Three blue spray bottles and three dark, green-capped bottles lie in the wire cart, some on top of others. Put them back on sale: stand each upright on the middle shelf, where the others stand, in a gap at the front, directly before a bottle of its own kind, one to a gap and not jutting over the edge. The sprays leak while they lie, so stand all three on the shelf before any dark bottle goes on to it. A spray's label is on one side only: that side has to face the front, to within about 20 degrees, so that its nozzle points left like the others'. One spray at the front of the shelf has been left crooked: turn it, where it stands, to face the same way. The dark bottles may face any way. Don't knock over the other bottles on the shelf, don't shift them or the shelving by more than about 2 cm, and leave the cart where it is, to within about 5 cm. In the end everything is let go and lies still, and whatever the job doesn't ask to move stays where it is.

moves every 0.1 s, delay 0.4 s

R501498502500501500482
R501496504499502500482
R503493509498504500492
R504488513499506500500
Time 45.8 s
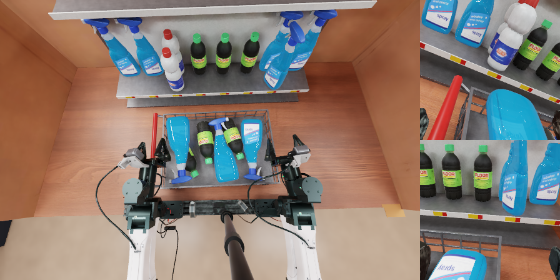C572 R566645300486499599599499514094 L448648296502505600591458501093

R505478519500509500500
R507469523501511500500
R508466528501514500500
R509467531501516500500
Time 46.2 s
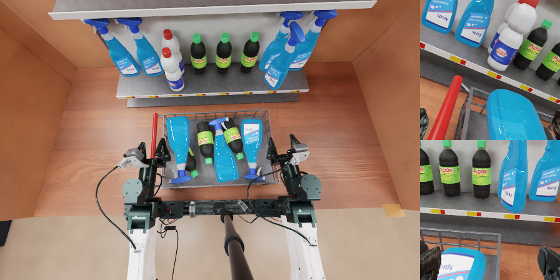C572 R566647302488503599599499512076 L448648296502505600591458501093

R508468535501517501500
R509468538502518501500
R507468540503519501500
R506469541504519502500
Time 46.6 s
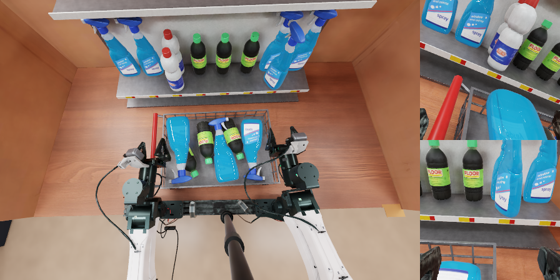C572 R565641312498506600600498502076 L448648296502505600591458501093

R506473530504515502500
R506473530505515502500
R503470535506516502500
R501472535506514502500
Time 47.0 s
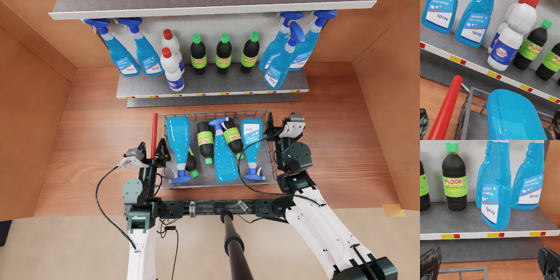C572 R565637324511509599599496489076 L448648296502505600591458501093

R501474535506515502500
R501474537506516502500
R499474538506516502500
R500476536506516502500
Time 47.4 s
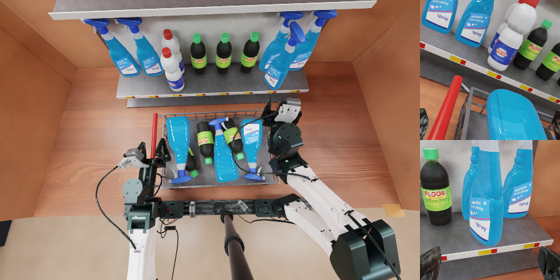C572 R565633335524508597597495476076 L448648296502505600591458501093

R500477533507515502500
R500479529506513502500
R500482524505511501500
R500485515504508501500
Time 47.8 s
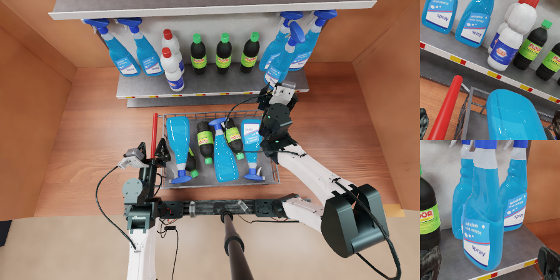C572 R565629347538505592592495462076 L448648296502505600591458501093

R501487513504506501500
R501488513504505501500
R500488515503504501500
R501489514503504501500
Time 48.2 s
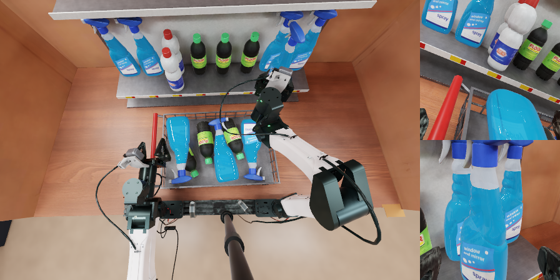C572 R565626355548503587588497452076 L448648296502505600591458501093

R502489513503503500500
R502491513503503500500
R502491513502503500500
R503489512503503500500
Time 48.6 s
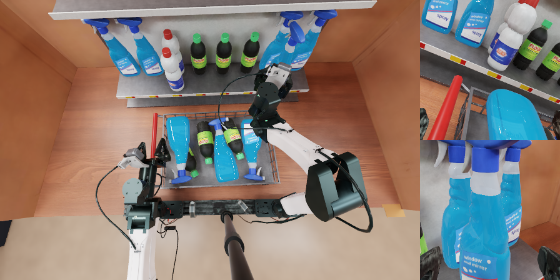C572 R565625358551502586586498449076 L448648296502505600591458501093

R504489509503503500500
R504491506502503500500
R503491505
R503490505502502501500
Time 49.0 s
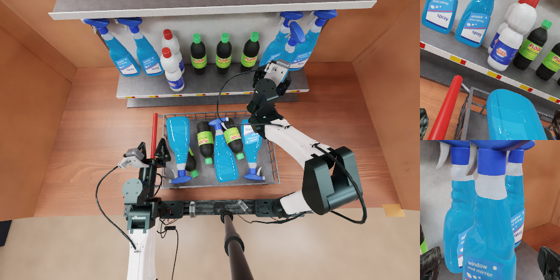C572 R564625361551501586586498449076 L448648296502505600591458501093

R503491505
R502494504
R501498503
R501501502
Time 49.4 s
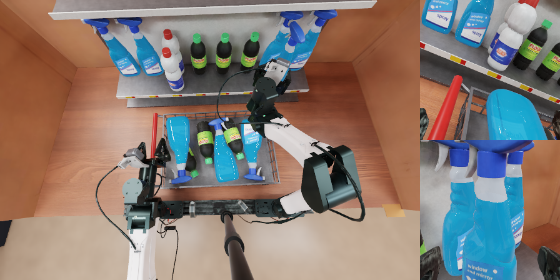C572 R564624362552501585585498448076 L448648296502505600591458501093

R500500501
R500500500
hold
hold
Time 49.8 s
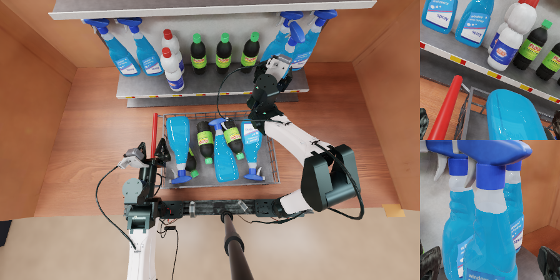C572 R565623363553500585585499447076 L448648296502505600591458501093

R507499513501502500500
R515499525500504500500
R514501522500503499500
R507502511
R499500503
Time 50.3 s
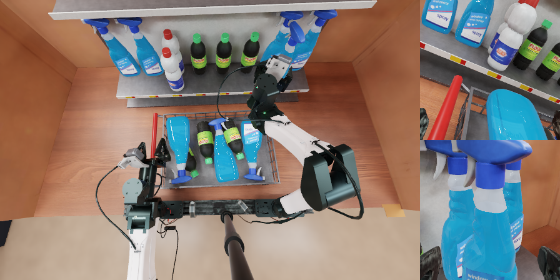C572 R566622365555500584584500445076 L448648296502505600591458501093

R497497501
R498496501
R498497501
R498498501
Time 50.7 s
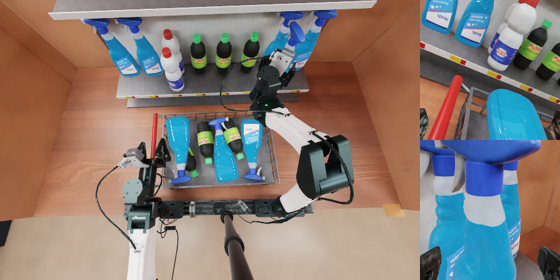C572 R570624369558500582582499442076 L448648296502505600591458501093

R502498507
R506499512
R511500516
R513504517
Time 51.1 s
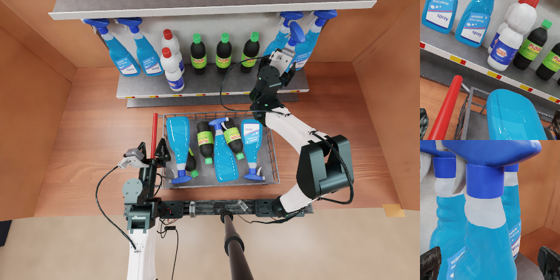C572 R570623369557500582582499443076 L448648296502505600591458501093

R511505516
R509505515
R507505513
R507505511
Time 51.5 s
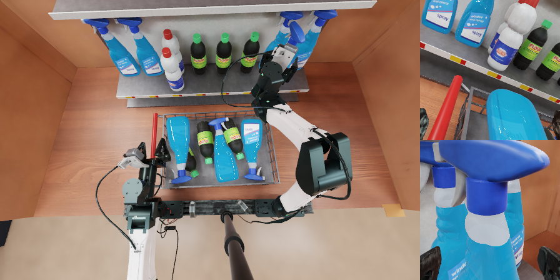C572 R573621374557498582582500443076 L448648296502505600591458501093

R504506507
R502506504
R501506502498500500460
R501505502498500500460
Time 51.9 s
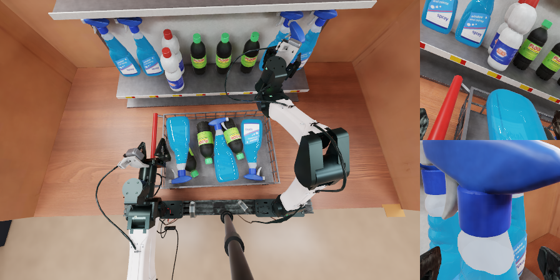C572 R575621377557498582582500443076 L448648296502505600591458501093

R501505501498500500460
R501505501498500500460
R501505501498500500460
R501505500498501500460
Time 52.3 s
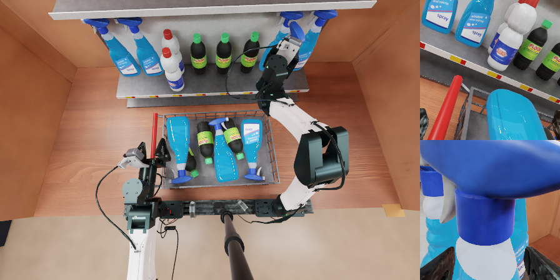C572 R575621378557498582582500443043 L448648296502505600591458501093

R501500499
R501495498
R501486495
R501478493
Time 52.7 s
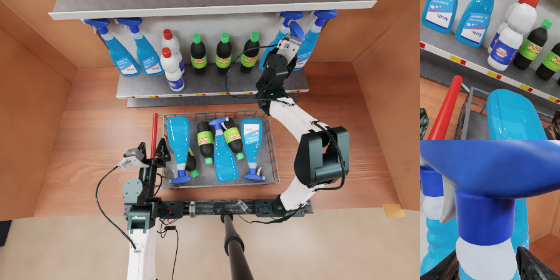C572 R575621379557499582582500443043 L448648296502505600591458501093

R501479492
R502480491
R502480491503501500490
R502480491503501500490
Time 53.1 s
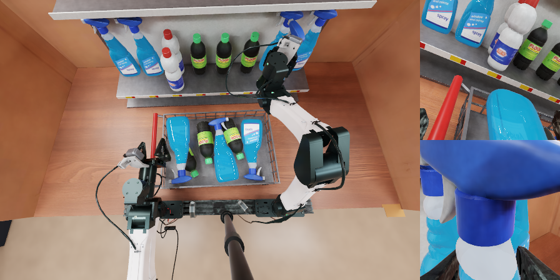C572 R575621379556502583583498444043 L448648296502505600591458501093

R502480491503501500490
R502480491503501500490
R502480492504501500490
R502481492504501500490
R502481493504501500490
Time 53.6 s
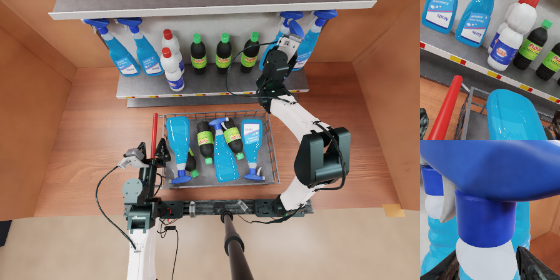C572 R575621379556503583583498444043 L448648296502505600591458501093

R502482493505501500490
R501483495505501501490
R500485497505500502490
R499490499504499502490
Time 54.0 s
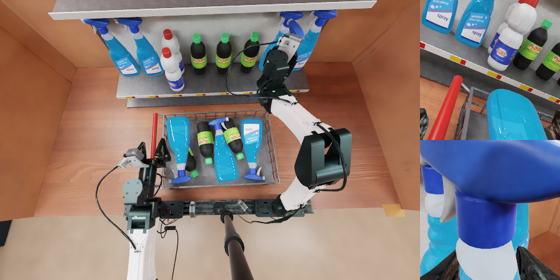C572 R575621378556504583583495444043 L448648296502505600591458501093

R498494501503499501490
R498498501
R498500502
R499501502
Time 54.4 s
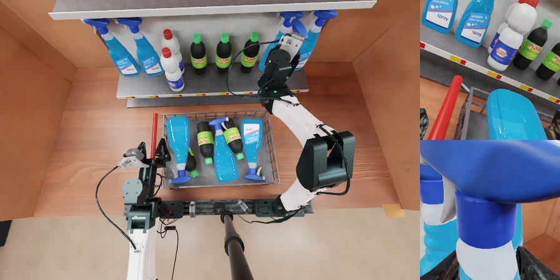C572 R576617377557501582582497443043 L448648296502505600591458501093

R499501501
hold
hold
hold
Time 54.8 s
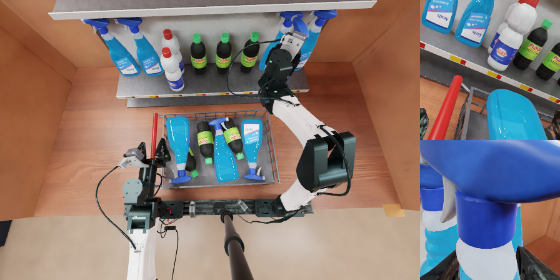C572 R576617377556500583583498444043 L448648296502505600591458501093

hold
R499501501500497500490
R499501500500495500490
R498502499499489500490
R500501498499486500490
R501496498500481501490
R499494498501477501490
R495494499501474501490
R491496501500472501490
R488498502500471501490
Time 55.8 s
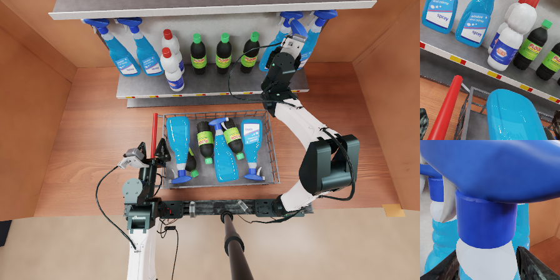C572 R576618376545502589589497455043 L448648296502505600591458501093

R487499502500470501490
R487499501499470501490
R487499500499470501490
R486498500500470501490
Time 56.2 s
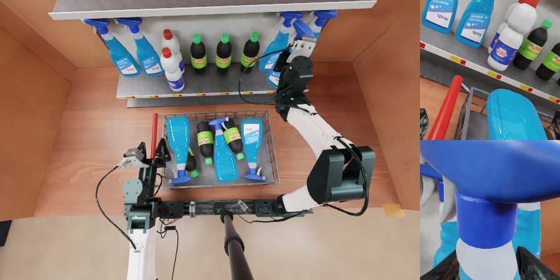C572 R577617376525502597597498475043 L448648296502505600591458501093

R486495499500470501490
R485495500500469501490
R486493503500469501490
R486489506502469501490
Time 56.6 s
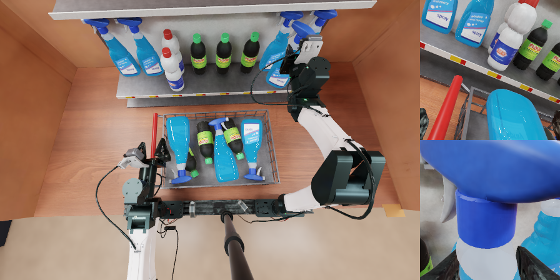C572 R576618377496503600600499504043 L448648296502505600591458501093

R487491509502470501490
R488501509499470501490
R490508510497470501490
R492513508497478500490
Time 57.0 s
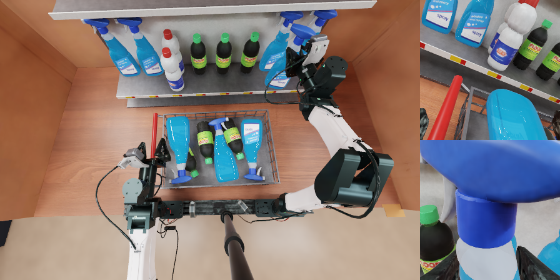C572 R575615376472503596596501528043 L448648296502505600591458501093

R494514505498486500490
R495514504499492500490
R498512506499495500490
R501512507499497500490
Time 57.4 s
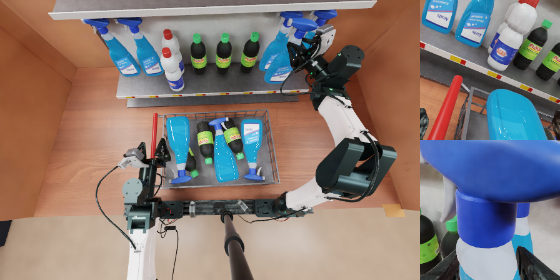C572 R572614378447502585585502553043 L448648296502505600591458501093

R502514508498498500490
R503514509
R503514509
R504514509
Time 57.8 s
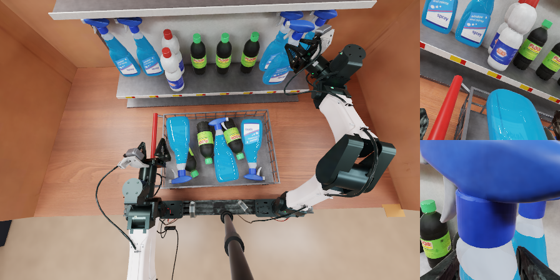C572 R571614376443501582582501557043 L448648296502505600591458501093

R504511508
R503503505
R502496502
R500493500
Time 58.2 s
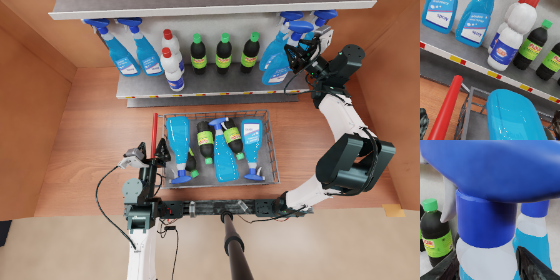C572 R571617378442503582582503558042 L448648296502505600591458501093

R499496499
hold
hold
hold
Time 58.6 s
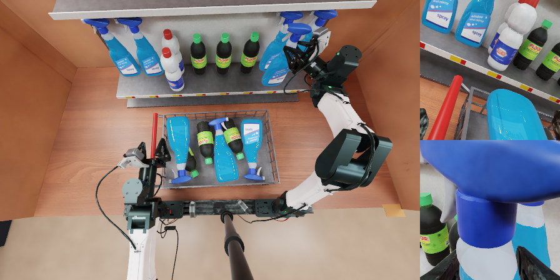C572 R571617379442502582582502558042 L448648296502505600591458501093

R500504500
R500508501501500499490
R500509501
R500513501
R500518501
R500522501
R500524501
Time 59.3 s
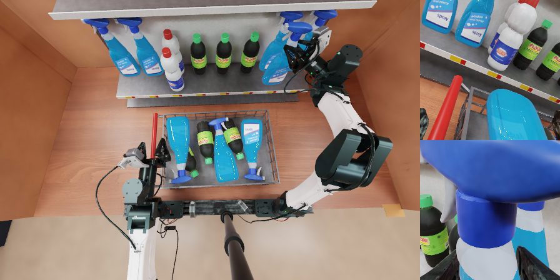C572 R571616379442501582582500558042 L448648296502505600591458501093

R500528501496500501490
R500531501496500501490
R500531500495500501490
R500530500495501501490
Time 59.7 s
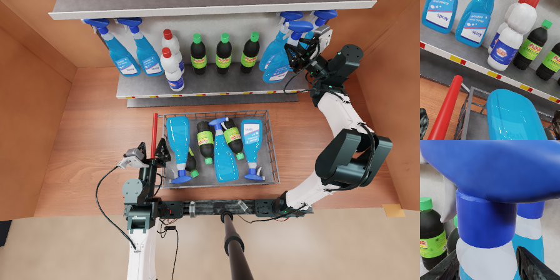C572 R571615379442499581581498558042 L448648296502505600591458501093

R500526500495501501490
R500523500495501501490
R501522500495501501490
R501522500495501501490
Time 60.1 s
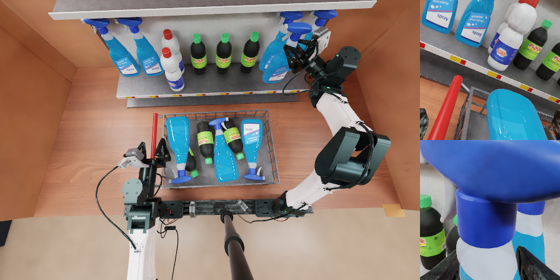C572 R571618379442499581581498558042 L448648296502505600591458501093

R500519500496501501490
R501513501498501501540
R501507501499501501540
R500509501497500501540
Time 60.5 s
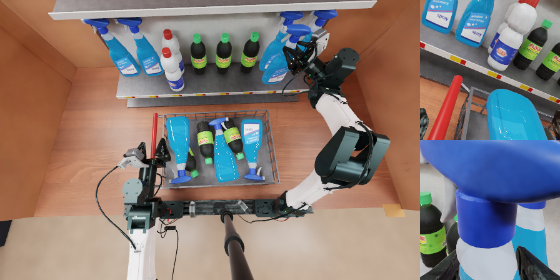C572 R571620379442500581581499558042 L448648296502505600591458501093

R501512501495500501513
R500512501496500501507
R500508501
R500508501
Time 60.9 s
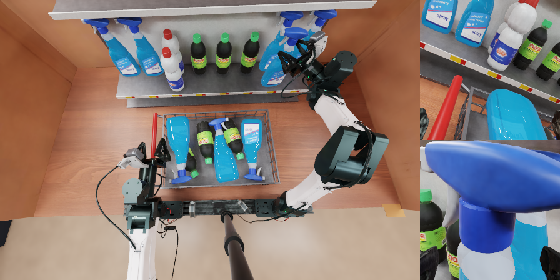C572 R571620379442499581581497558089 L448648296502505600591458501093

R500508501
R500507500
R500507500
R500506501
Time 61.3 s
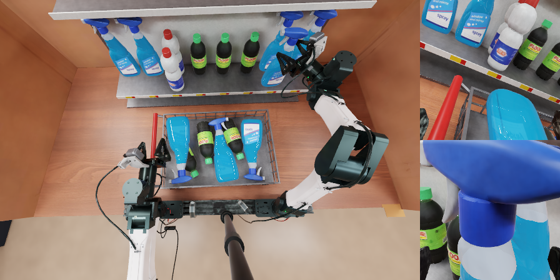C572 R571621379442500581581499558092 L448648296502505600591458501093

R501504501
R500503501
hold
hold
hold
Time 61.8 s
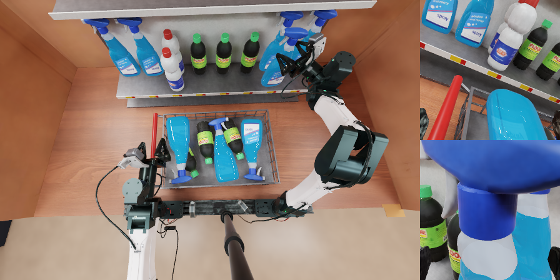C572 R571623379442501581581499558092 L448648296502505600591458501093

R502500497499502500500 L502500500497501500500
R505500494500503500500 L503501500495501501500
R509498489500506500500 L506500499490502502500
R513490484502509500500 L510492498489503502500
R519480475505513499500 L512485497487504503500
R522469469507515498500 L512485497485504504500
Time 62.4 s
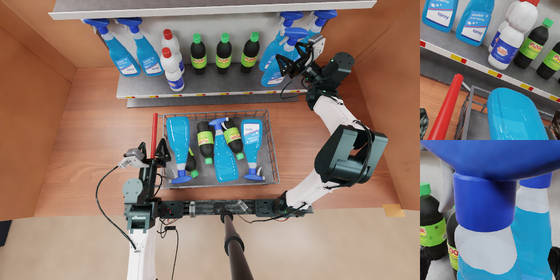C572 R571627378443503582582502557092 L448652296502512599591458503093

R520467462504513497500 L510486498485504505500
R516469458500510496500 L509486499487503505500
R512472459498506496500 L507487500490502504500
R507473459498505494500 L508487500489502504500
